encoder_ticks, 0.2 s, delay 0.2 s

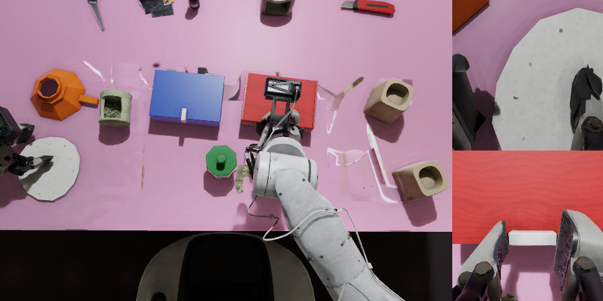R joints -75 -81 56 -101 -90 40 65, 457 -110 74, 64 -6 -76, -10 -99 0, 37. L joints 66 -30 -48 -54 67 -51 19, 390 445 22, 43 -58 -69, -78 -63 4, 69. Camera 229 3 925, 17 0 -98, 2 -100 0
1197,1125,2691,902,1026,2505,2791,37,2803,1703,1505,1432,2807,1463,2264,69

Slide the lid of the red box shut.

1197,1125,2691,902,1026,2505,2791,33,2799,1706,1517,1431,2803,1466,2264,70
